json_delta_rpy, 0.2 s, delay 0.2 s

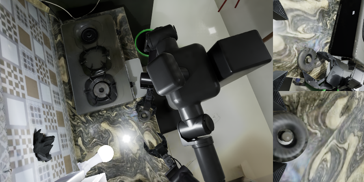R 160 67 -3, 32 55 -77, 87 -50 0, 103. L 177 230 115, 24 -73 -64, -95 -31 0, 103. Camera 256 168 1394, -7 -21 -97, -96 30 0

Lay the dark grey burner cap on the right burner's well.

{"right": {"position": {"x": 2.5, "y": 3.5, "z": 0.0}}}
